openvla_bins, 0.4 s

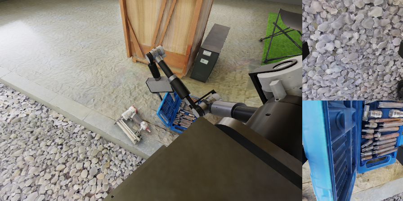R 102 -6 894, 39 71 59, 84 0 -55, 79. L -620 400 460, 0 65 76, 75 -50 43, 82. Base. Head -42 50. Camera 822, 0 -64 -77

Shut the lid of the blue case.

141 127 119 129 125 129 247 128 128 128 128 128 128 255 128 128 128 128 128
